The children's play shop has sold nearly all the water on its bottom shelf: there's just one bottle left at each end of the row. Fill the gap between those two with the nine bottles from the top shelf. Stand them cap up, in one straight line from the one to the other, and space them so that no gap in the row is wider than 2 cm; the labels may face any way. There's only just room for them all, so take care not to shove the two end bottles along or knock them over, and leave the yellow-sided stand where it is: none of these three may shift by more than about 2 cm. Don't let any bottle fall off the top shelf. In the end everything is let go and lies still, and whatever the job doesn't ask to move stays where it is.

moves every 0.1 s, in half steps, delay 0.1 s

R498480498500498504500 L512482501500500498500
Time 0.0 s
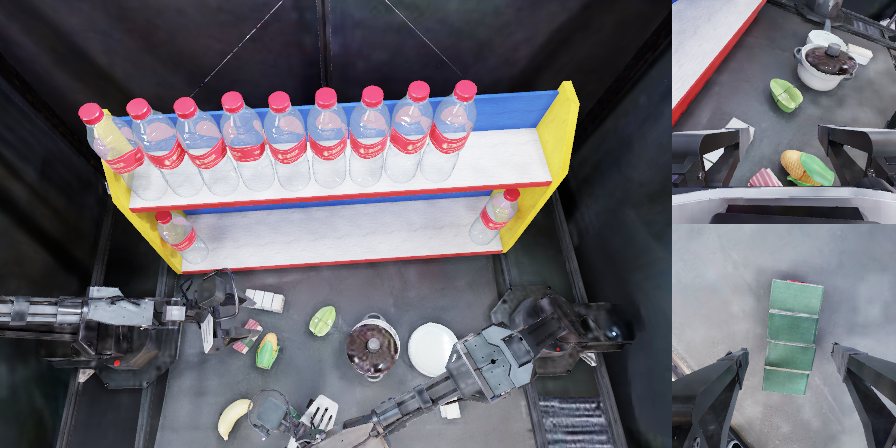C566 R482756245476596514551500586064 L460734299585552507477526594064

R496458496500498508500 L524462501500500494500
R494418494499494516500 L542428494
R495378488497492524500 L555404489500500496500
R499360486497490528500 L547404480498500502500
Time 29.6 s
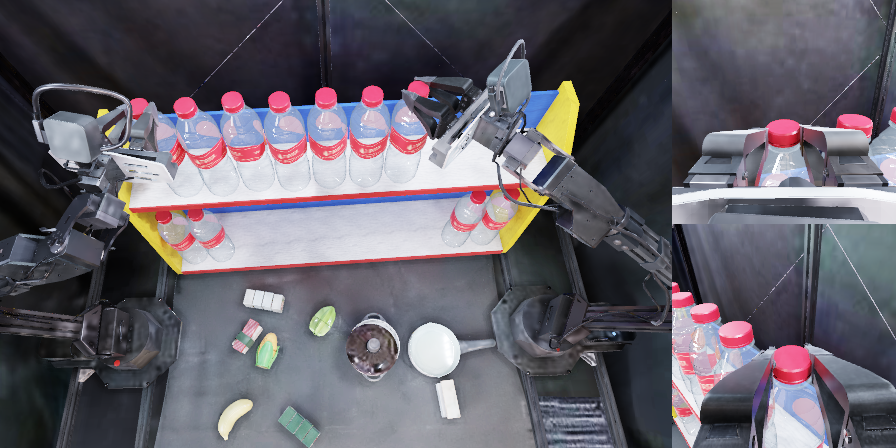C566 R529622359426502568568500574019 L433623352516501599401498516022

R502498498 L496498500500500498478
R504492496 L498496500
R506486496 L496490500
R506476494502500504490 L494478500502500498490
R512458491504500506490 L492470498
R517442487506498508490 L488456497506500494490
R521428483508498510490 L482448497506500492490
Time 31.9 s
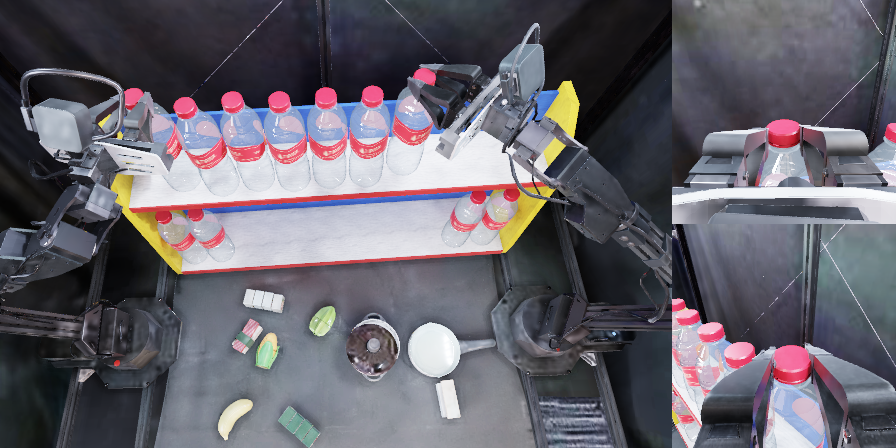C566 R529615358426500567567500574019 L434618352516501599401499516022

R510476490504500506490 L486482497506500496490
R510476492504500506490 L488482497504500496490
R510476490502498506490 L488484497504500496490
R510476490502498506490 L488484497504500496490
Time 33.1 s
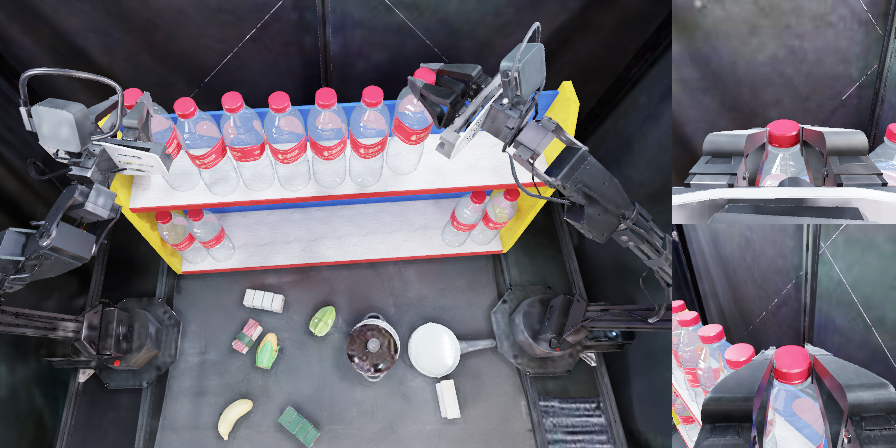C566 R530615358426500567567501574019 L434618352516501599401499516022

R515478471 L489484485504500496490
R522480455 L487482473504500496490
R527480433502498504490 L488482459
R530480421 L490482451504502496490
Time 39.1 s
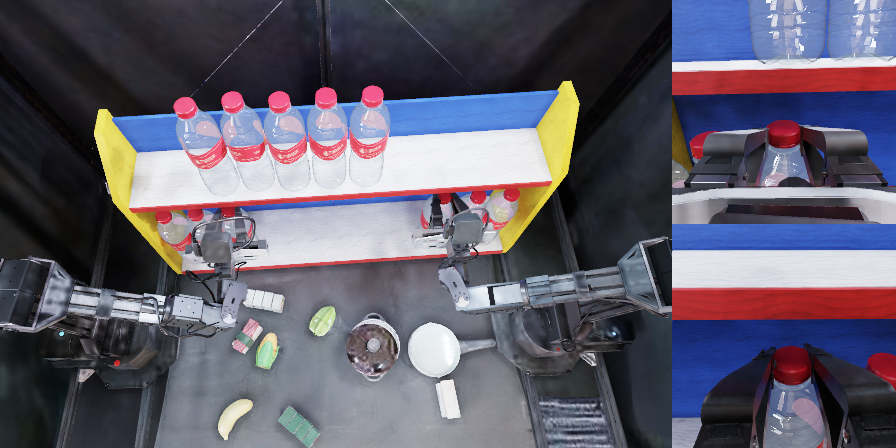C566 R555692355495503600600499505019 L448692346495500600400498495022

R508480500508500504490 L490478500506500494490
R508480500508500504490 L492478500506500494490
R508480500508500504490 L492478500506500492490
R504486498510500506490 L496488500504500492490
R500490498510498508490 L504498500504500492490
R500500498508498504490 L502508500502500496490
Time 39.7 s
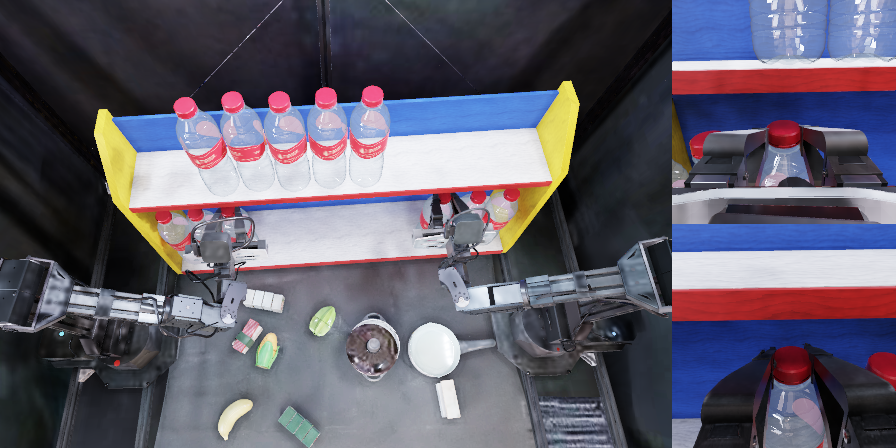C566 R555692355495502600600501505019 L448692346495500600400499495022

R502510498506498500490 L498512500
R504506498506498500528 L494502500502500498524
R504500498504500500528 L492496500502500498524
R506498496504500500522 L494496498502500498520
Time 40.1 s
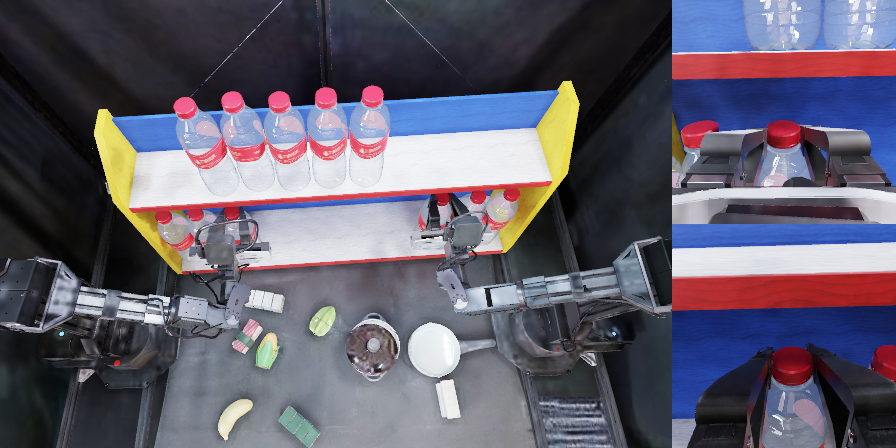C566 R555694355494501600600501506032 L449695346495500600400499495033

R506498494504500500505 L492496496
R509496480 L493494480
R510496466 L494492462
R508496450 L499492438
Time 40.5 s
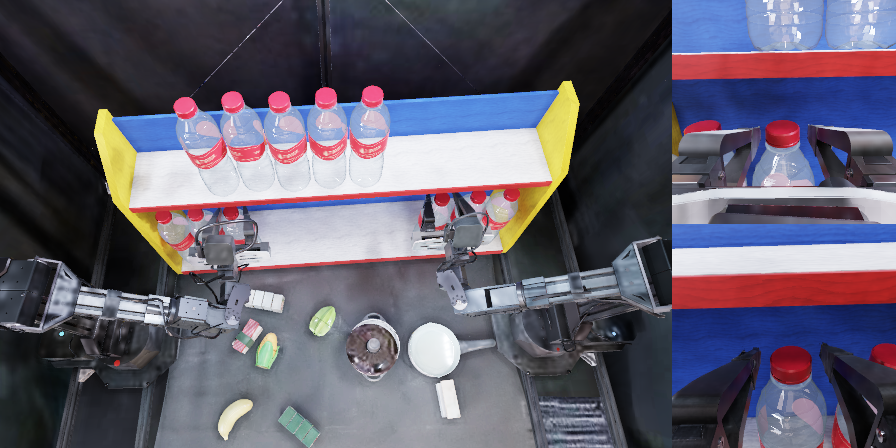C566 R555694354495501600600501505045 L449694345494500600400499494044

R509494440 L502486424
R507486436 L499464428500506496500
R505476434502498500500 L495446440500508496500
R490446449502490500500 L490432459500510496500
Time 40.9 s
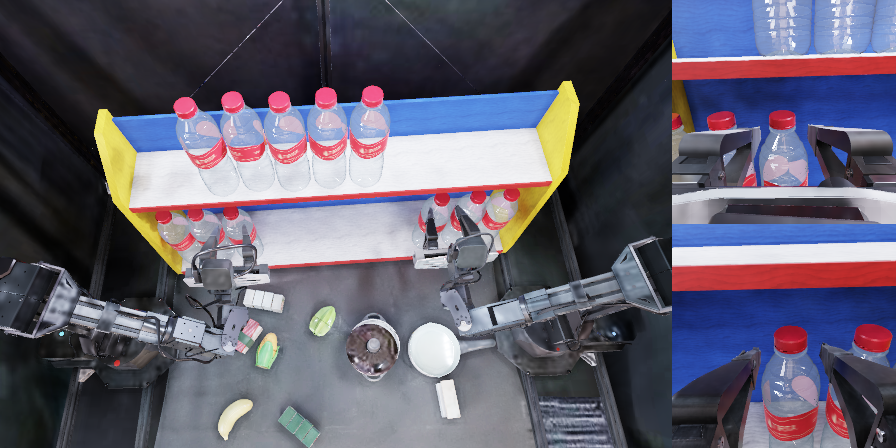C566 R555693344494500600600501506045 L450692334497500600400498497044

R478418463502484502500 L485426477500512494500
R469398486502478504507 L484424491500514494506
R462388502502472504507 L486426497500516494506
R457384510504466504500 L488428499502516494505
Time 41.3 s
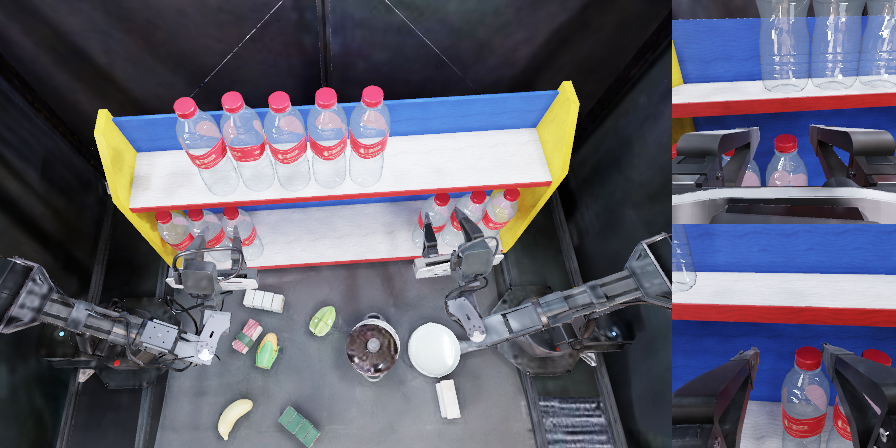C566 R550681338483502599599499517049 L448681331504500600400498504048

R459382516504466506500 L490428500502518496500
R461386518504466506500 L490426502502520496500
R463390516504466504500 L488426501500520494500
R467396514504468504500 L488424501500520494500
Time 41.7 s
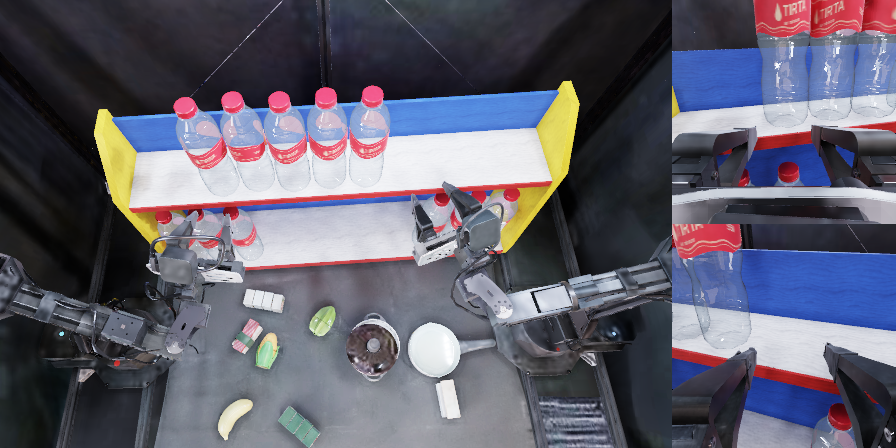C566 R541663341462502593593500538051 L447670332513500599401497513051

R467400512502468504500 L488424501500522496500
R467404512502468504500 L490418502502524496500
R467402512502470504500 L488414503502526496500
R467402514502472504500 L486402505500528494500
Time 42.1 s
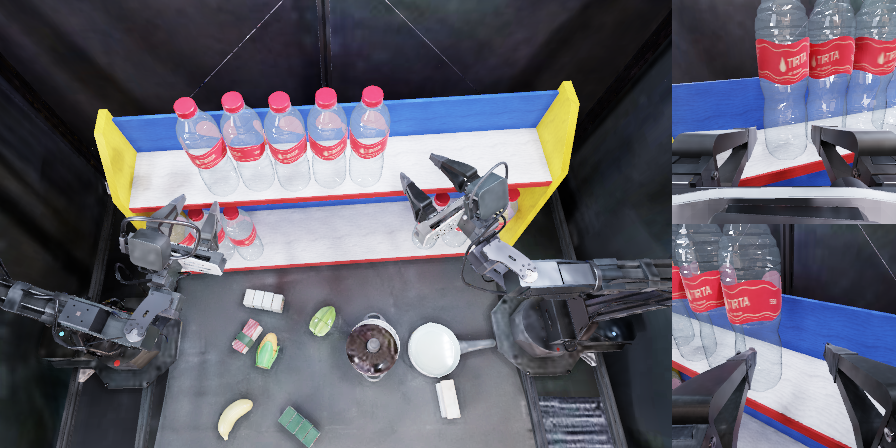C566 R533647343444502583583500556051 L445657333526500597403497526051

R467402512502472504500 L486392505500530494500
R467408512500476502500 L485384513500528496500
R467414510500478502500 L483380519498526496500
R472428507498484504500 L489394523498522494500
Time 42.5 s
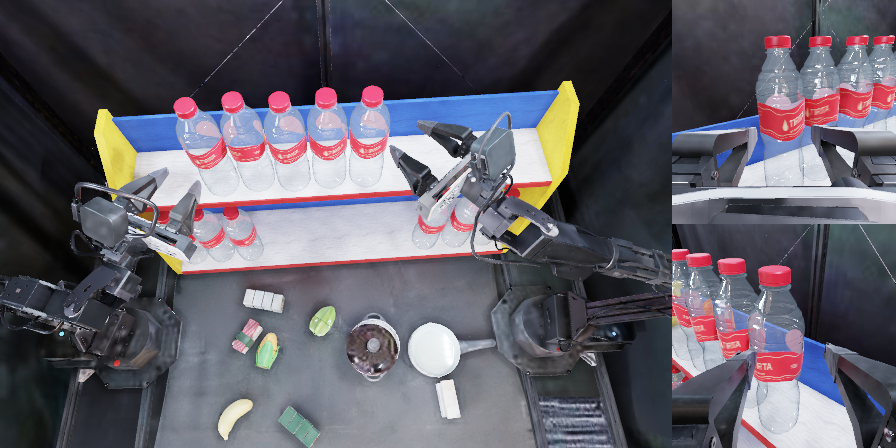C566 R527631346432502573573499568051 L444639334543500590410496543051

R478436505498488504500 L495410526498518494500
R488462503498492504500 L501442520498510496500
R496482500 L503466514
R500494500 L510484508
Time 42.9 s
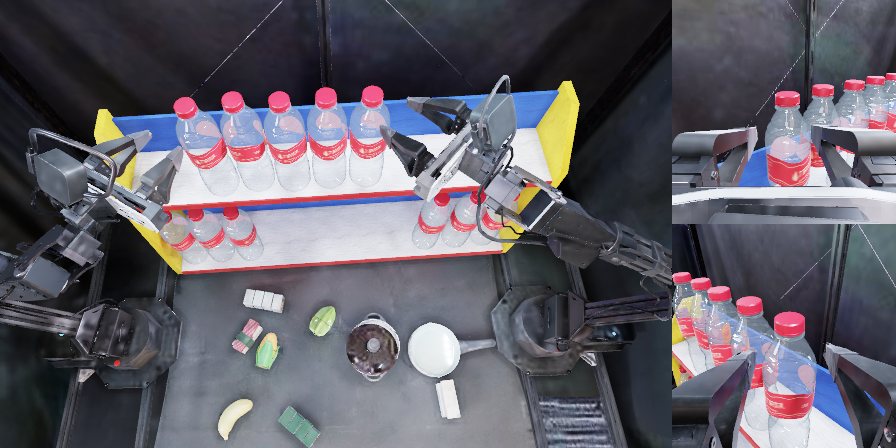C566 R523622347427501568568500573051 L443625339550500587413499550051

R502496498 L510486508
L508488508
R504496498 L506492504
R502496500 L504496502
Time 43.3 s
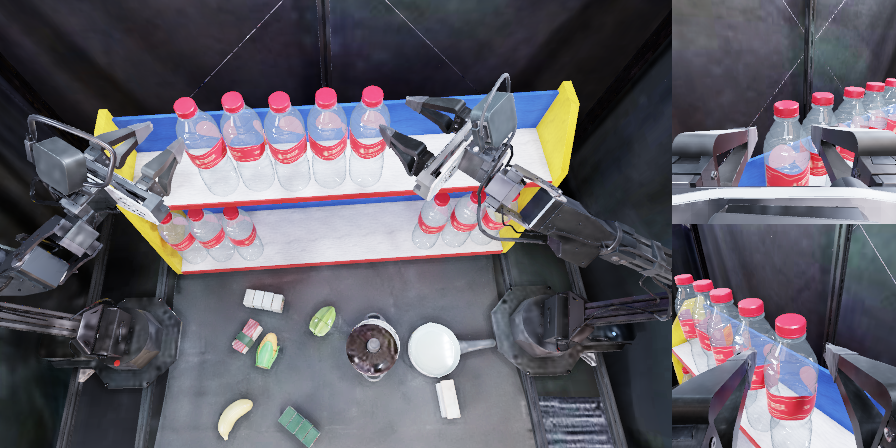C566 R523622347426501568568501574051 L444623340551500586414499551051

R504496498
R504496500
R504498500
hold
hold
hold
hold
R504496498
R504496500
R504498500
R504496498
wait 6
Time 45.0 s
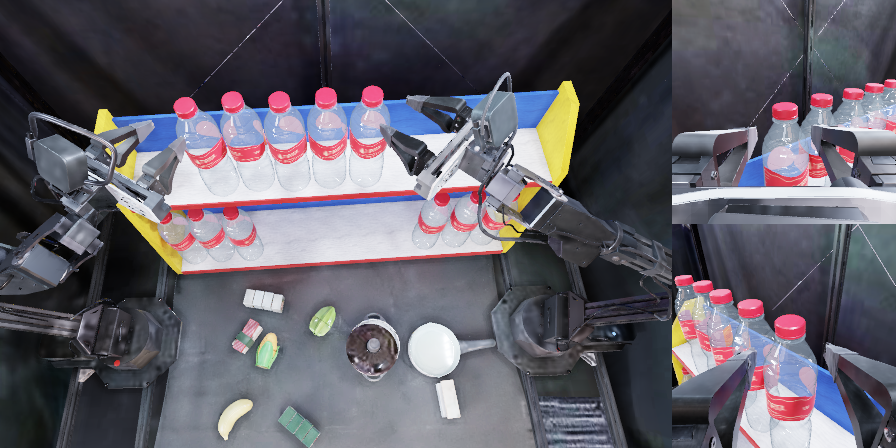C566 R523622347426501568568501574051 L444623340551500586414499551051

hold
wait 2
R490502510 L506500508
R479500517 L509500516
R471502525 L513500523502502500500
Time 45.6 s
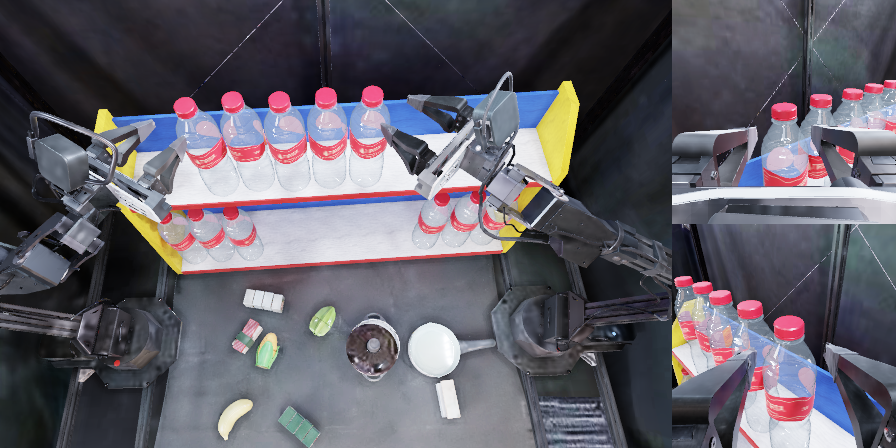C566 R522621347426501568568501574051 L445623341551500586414499551051

R469502527 L513500527
R471502525 L515498527
R471500523 L517500527
R475498519 L517498525
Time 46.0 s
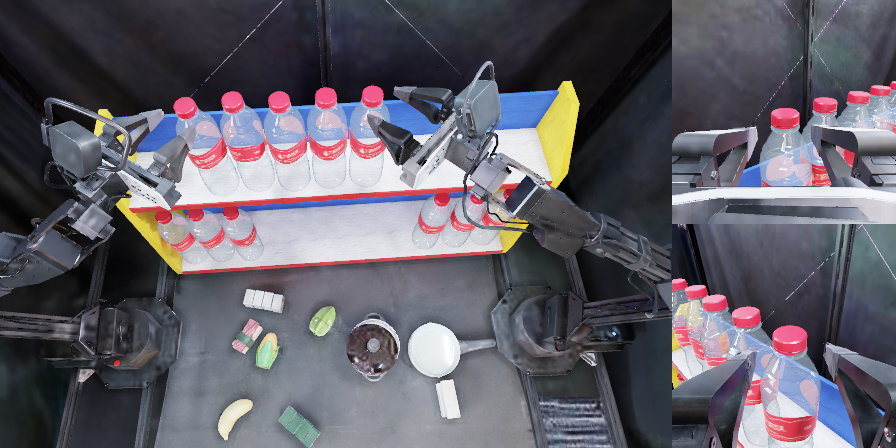C566 R518622351427501568568501573051 L447623346551500586414499551051

R477498519 L515500523
R479498515 L511498521
R481500513 L509498518
R485500513 L507496516
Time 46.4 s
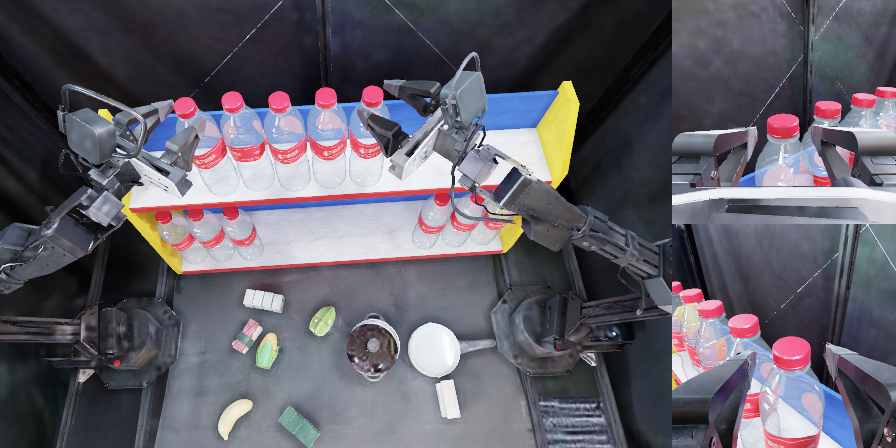C566 R515622354427501568568501573051 L450623350552500586414498551051

R485500511 L505496514
R492498508500500500460 L504498508500500498460
R494498504500500500460 L500498502500500498460
R496498502500500500462 L496496498500500498461
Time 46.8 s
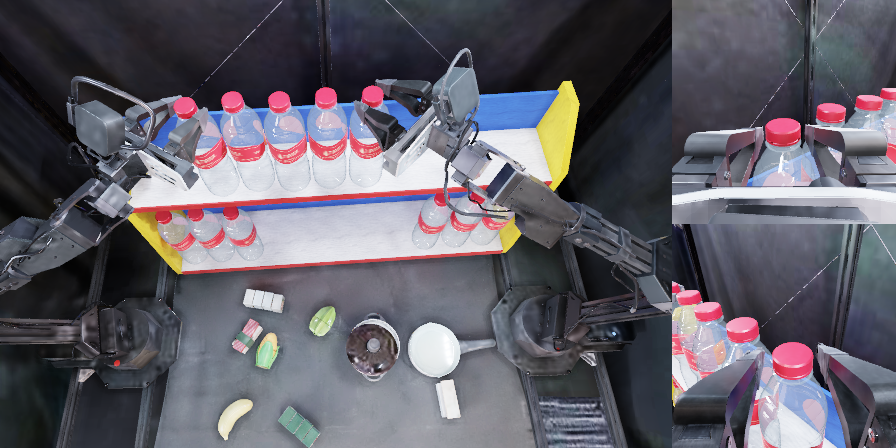C566 R513622356427501568568501573031 L452623352551500586414498551032

R496500502500500498478 L496496498500502498475
R496500502500500500480 L496496498500502498476
R496500502500500500481 L496496498500502498477
R496500502500500500481 L494494498500500498478
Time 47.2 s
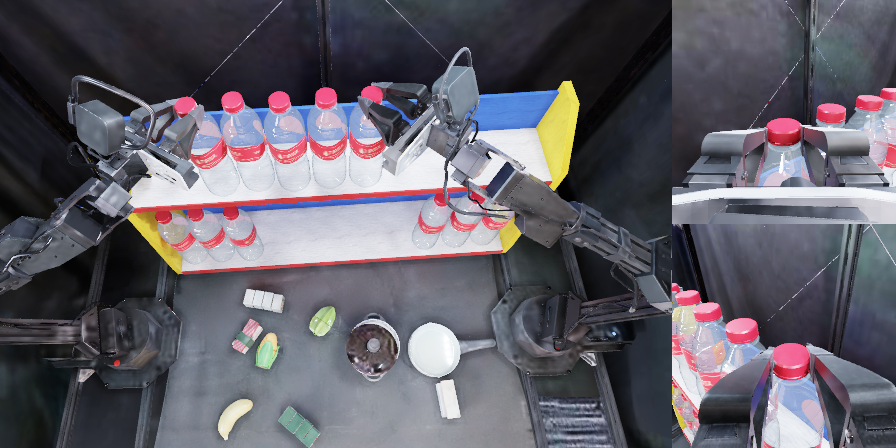C566 R513621356427502568568501573020 L452623352552500586414498552023

R500494500 L496492498
R500488500 L494486496
R504474496502500504490 L490474494502502496490
R508460494504498506490 L488464493504502494490
R514442493506498508490 L484450491504502492490
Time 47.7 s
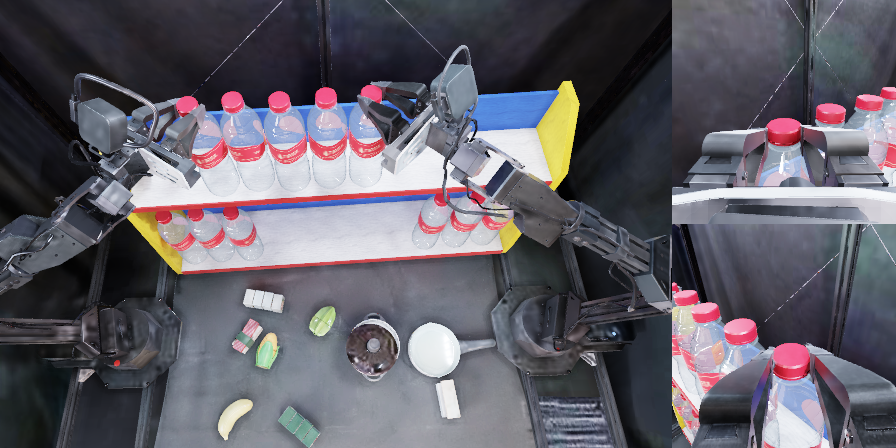C566 R513621356427503568568501573020 L452623353552501586414498552023

R518428491506498510490 L480436491506502492490
R516440491506498510490 L482448491506500492490
R510460492504498508490 L482464493504500494490
R506476494504498504490 L486476493504500494490
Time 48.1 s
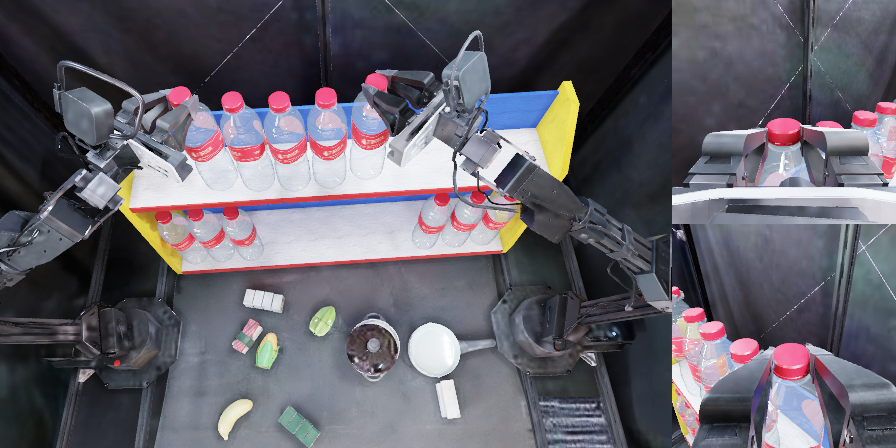C566 R514615355427500568568501573020 L452618352552500585415499552023

R506478496 L488478493504502494490
R506478496504500504490 L488478493504500496490
R508476496504500506490 L488478493504500494490
R506476496504500506490 L488478493504502494490
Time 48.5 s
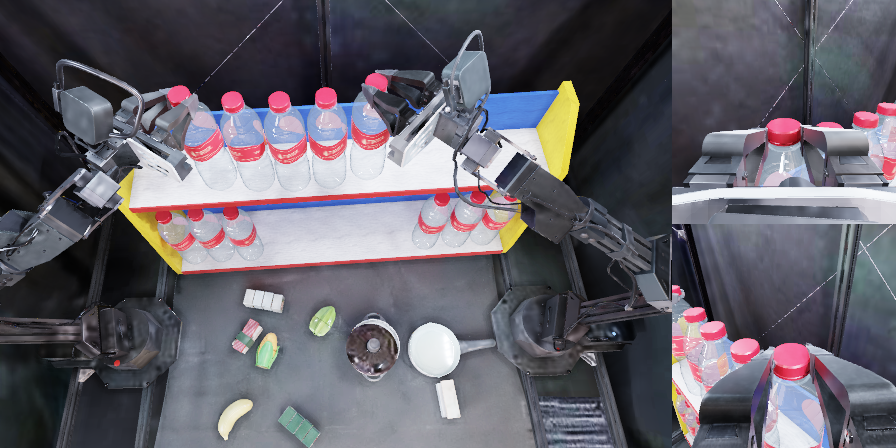C566 R514615355427500568568500573020 L451617352552500586414499552023

R506478496502498506490 L488478493504502494490
R506478494502498506490 L488480493504502494490
R504478494502498506490 L488480493504502494490
R506476494504498506490 L486478493504500494490
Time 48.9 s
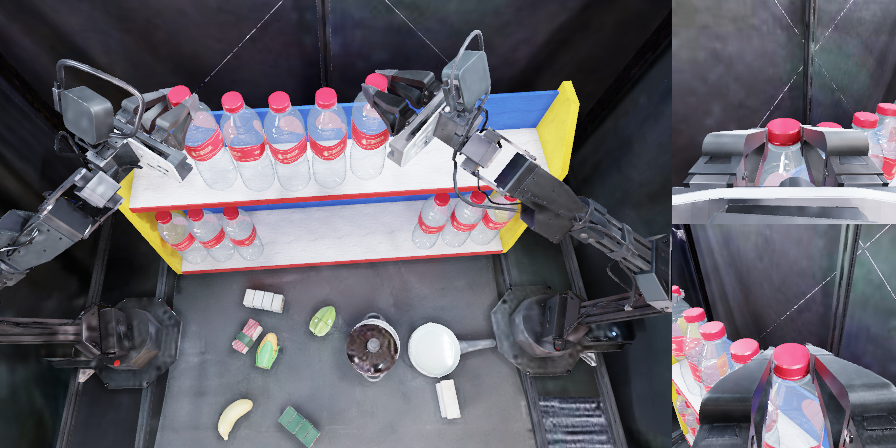C566 R514615355427500568568501573020 L452617352552499585415499552023

R506476494504498506490 L486478493504500494490
R506476496504498506490 L486480493
R506478496504498506490 L488480493504502496490
R506476496504498506490 L488480493504502494490
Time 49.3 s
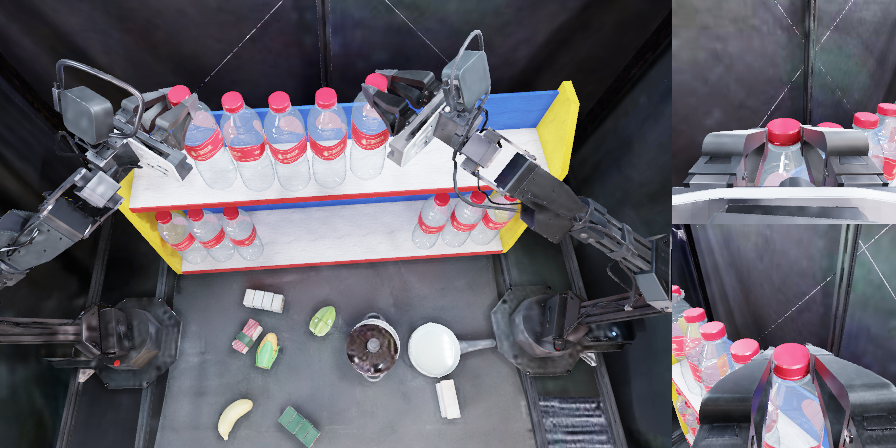C566 R514615355426500568568501574020 L452617352552499586414499552023

R506478496 L488480493504502494490
R506478496 L486480493504500494490
R506478496 L486480495
R508478496 L486480493
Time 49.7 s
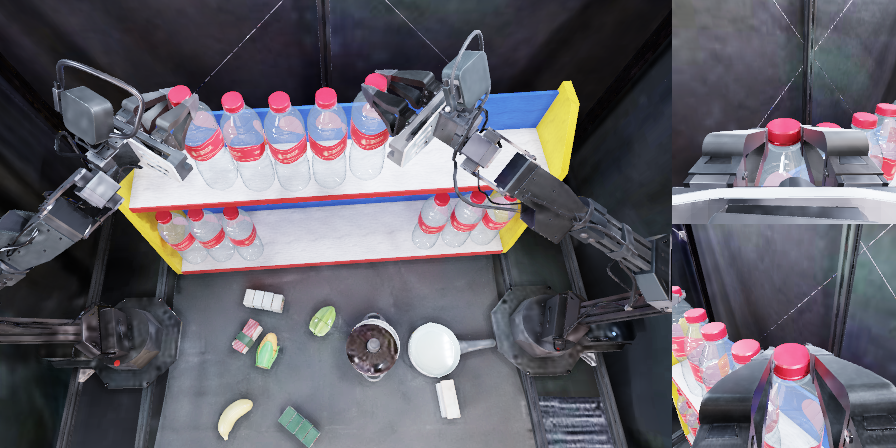C566 R514615355426500568568501574020 L452617352552499585415499552023

R508478496 L486480493
R508478496 L486480493504502494490
R513478481 L487482481
R518478463502500504490 L484480467502500496490
R525480443 L482482455
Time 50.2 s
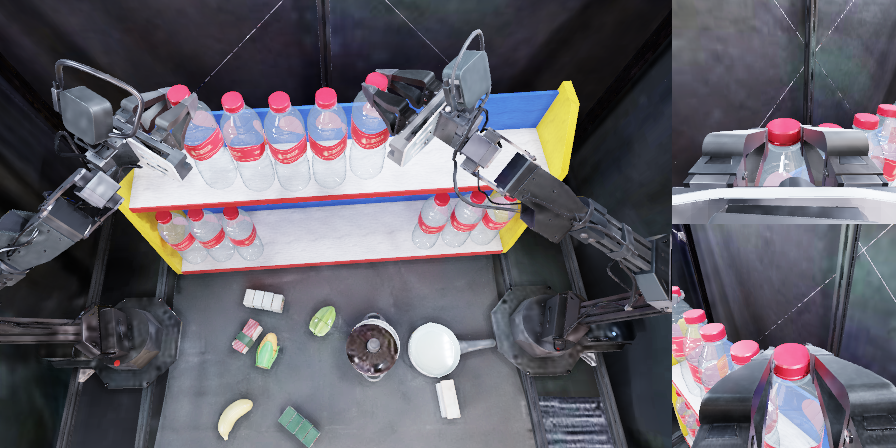C566 R514614355427500568568501573020 L451617352551499586414498551023

R529482429 L483478445502502494490
R530486427 L481476447504502494490
R529488433 L478476451504500494490
R525490441500502502490 L476476453502500494490
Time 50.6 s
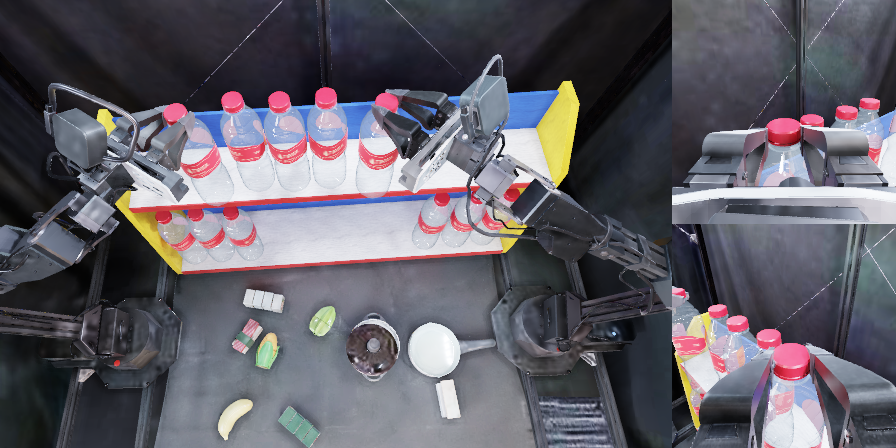C566 R517613344426499568568502574020 L451617343552500586414498552022

R523492447500504500490 L478480453502500494490
R522498453500508500490 L478478455502500492490
R524500457500510502490 L476476457502498492490
R524514459502512502490 L480480459502496492490
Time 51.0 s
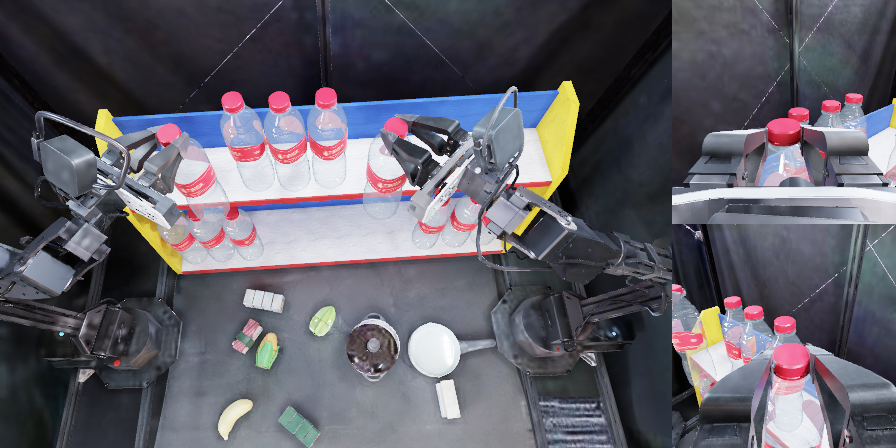C566 R520613334428501570570502572020 L451617335552500586415497552022

R524526461502514502490 L482482457502494492490
R523548471502520500490 L488494457502492494490
R523562481504524500490 L492504458502492494490
R517550489504518500490 L491504472502492494490
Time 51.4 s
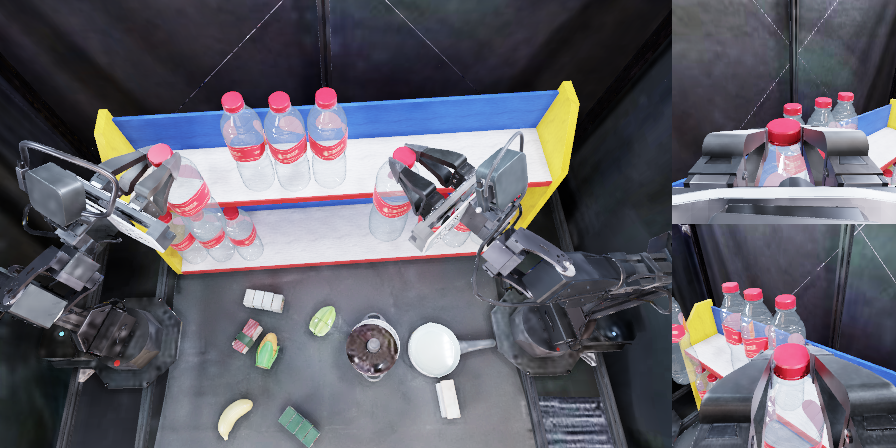C566 R523620328435501576576503565020 L449617327549500587413499549022

R516550497504520500490 L501526480504488496490
R518554501504524502490 L509550486504484496490
R514560501506524502490 L515560487504484496490
R510564498506524500490 L516564493504482496490
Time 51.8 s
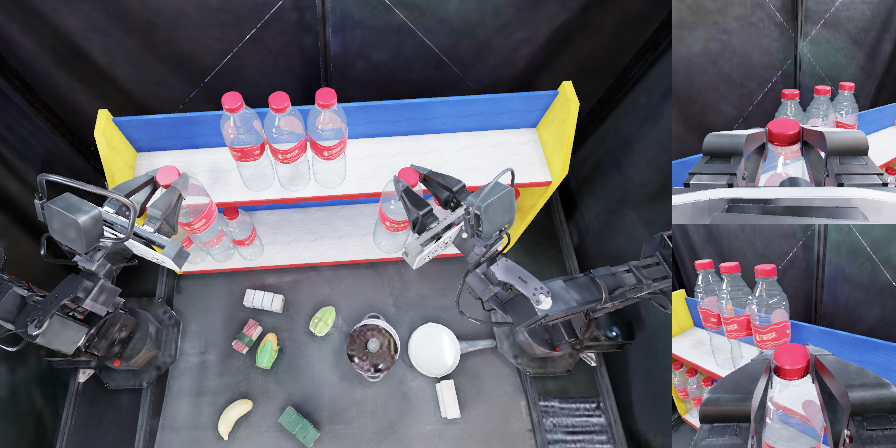C566 R526631328445502584584504555020 L451624323542500591409500542022

R508566498506526498490 L516566499504480496490
R508566496506526498490 L516566503504478498490
R508572496506528498490 L514566507504476498490
R510576496504528500490 L512564511504476496490
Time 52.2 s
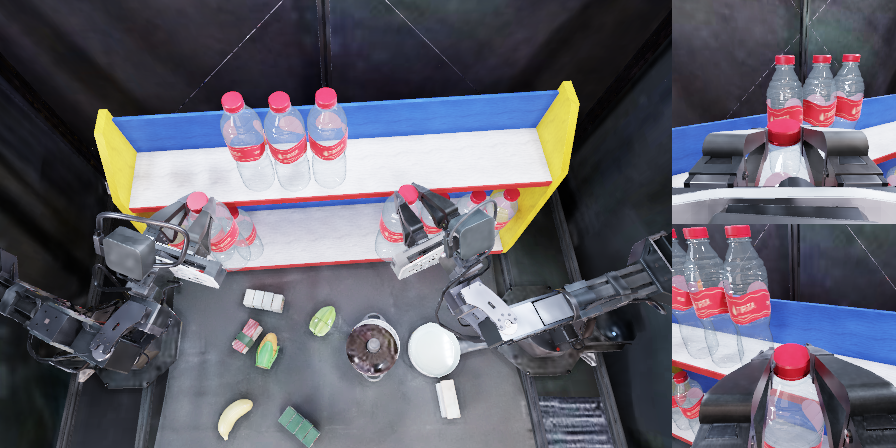C566 R528643328459502591591503541020 L456638322532500595405500532022

R510560496506524500490 L508548508502480496490
R510560496506522500490 L508548508502480496490
R512566497506524500490 L510552508502480496490
R508552496506520498490 L504538508502484496490
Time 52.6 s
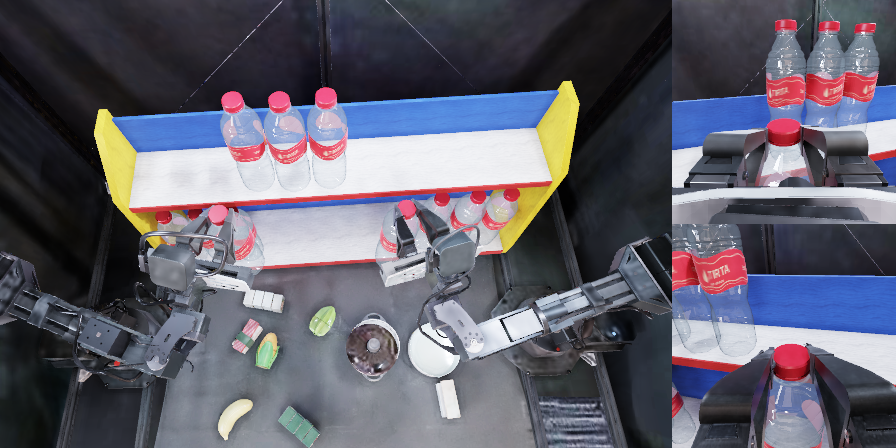C566 R530656328472502596596504527020 L459649323521500598402501521022

R510556496504520498490 L504540508502484496490
R512564497504520500490 L504544506504482494490
R512554497506516500490 L502534506504484496490
R512556499506516498490 L502534506502486496490
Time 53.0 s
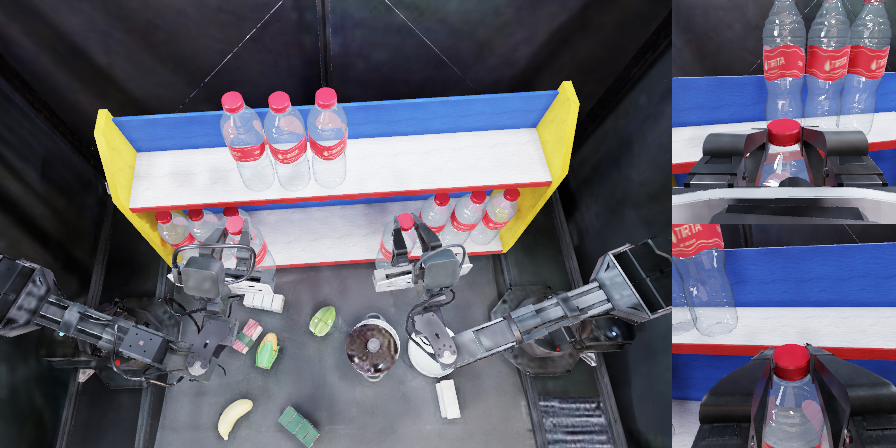C566 R531667328484502599599504516020 L463659323512500599401501512022

R514564503506518500490 L504536506502486494490
R514558503504516498490 L502532506502488496490
R517558515504512498490 L504536506502486496490
R521560527506508500490 L506542506502484494490
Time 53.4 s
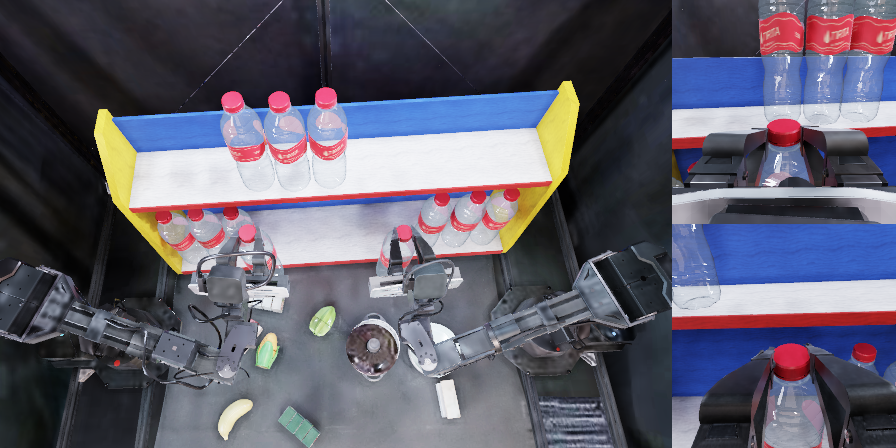C566 R532677327491502600600503509020 L466667323505501600400500505022

R519546527506508498490 L504528506502488494490
R518534537506504496490 L504528508502490494490
R516526549506502498490 L507536512502488492490
R515516555506502500490 L507546528504490492490
